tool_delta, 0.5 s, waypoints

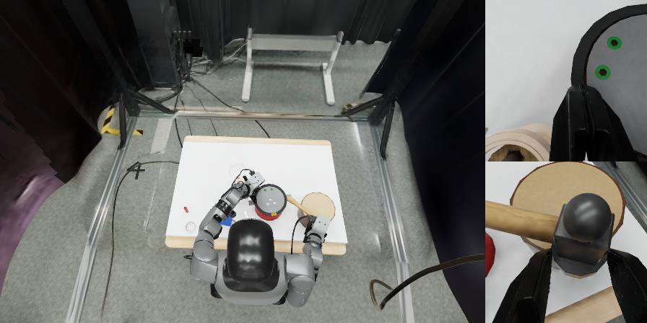R 296 1062 323, 32 61 72, 91 2 -42, 41. L 70 1097 498, 59 70 40, 54 3 -84, 0. Camera 1224, 0 87 50, 100 0 0

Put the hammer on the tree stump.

R535511558473501519459 L485504504499496497500
